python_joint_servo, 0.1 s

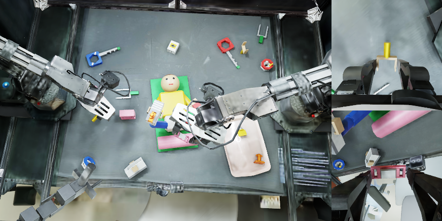R joints 19 7 -3 0 67 134, -165 -28 210, -10 29 -95, -40 -89 -23, 46. L joints -17 -16 52 1 52 -74, -67 266 56, 0 -1 -100, 56 83 -1, 38. Camera -292 25 909, 28 0 -96, 5 -100 1
right.servo_j([0.340, 0.121, -0.044, -0.003, 1.165, 2.336])
right.gripper.move(0.046)
left.servo_j([-0.298, -0.280, 0.904, 0.014, 0.911, -1.298])
left.gripper.move(0.038)

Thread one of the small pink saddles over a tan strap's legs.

right.servo_j([0.260, 0.104, -0.085, 0.003, 1.170, 2.206])
right.gripper.move(0.002)
left.servo_j([-0.303, -0.281, 0.898, 0.018, 0.911, -1.304])
left.gripper.move(0.000)
